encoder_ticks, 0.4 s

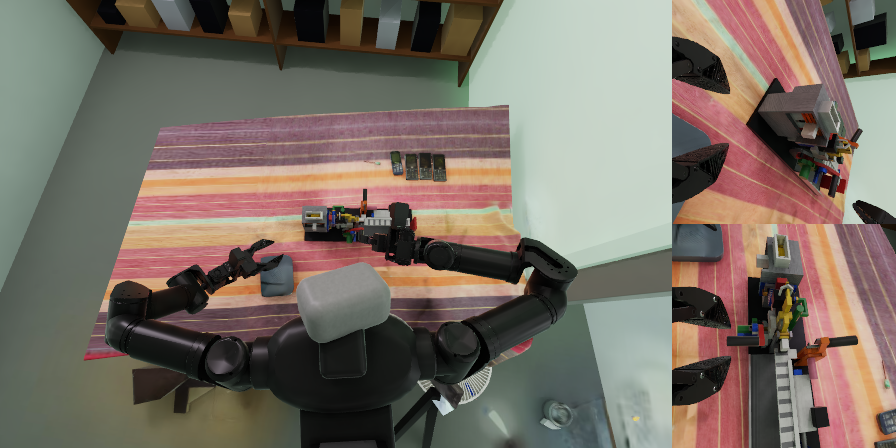R joints 111 -111 -85 -139 -132 1 -55, 349 -112 181, 36 30 -88, -6 -94 -34, 32. L joints 102 106 38 -98 55 -35 -5, 353 225 85, 48 -73 -49, -83 -56 1, 57. Camera 66 0 1286, 30 0 -96, -5 -100 -2
3309,784,1076,462,548,2060,1421,32,3214,3258,2479,930,2677,1646,1987,57

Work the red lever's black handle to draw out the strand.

3317,766,1083,484,560,2055,1431,32,3214,3258,2479,930,2677,1646,1987,58
